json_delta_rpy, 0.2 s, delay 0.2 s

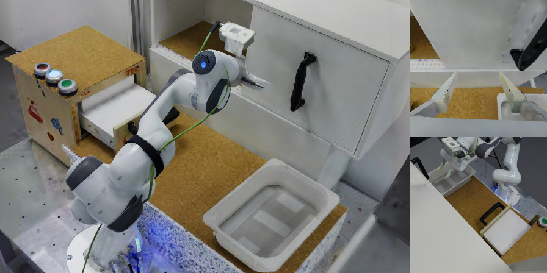R 468 -184 425, 82 0 -58, 0 -100 -1, 71. Camera -630 -853 1284, 59 47 -66, 65 -76 5

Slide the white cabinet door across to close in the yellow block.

{"arm": {"position": {"x": 2.8, "y": -27.8, "z": 8.5}, "rotation": {"roll": -0.2, "pitch": -3.1, "yaw": 0.1}}}
